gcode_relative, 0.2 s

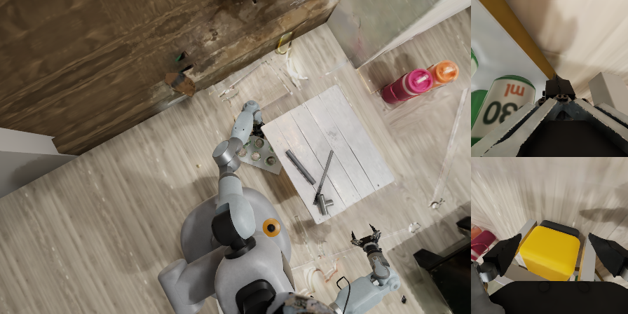R 534 -244 202, 32 43 -84, -93 -3 -37, 92. L 331 446 21, 8 -50 -86, 97 22 -4, 0. Camera 93 363 1501, 2 4 -100, 88 -48 0

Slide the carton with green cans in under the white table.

T2 G91 G1 X-3.7 Y-7.8 Z0.9 A-1.4 B-0.2 C0.2 S0.0
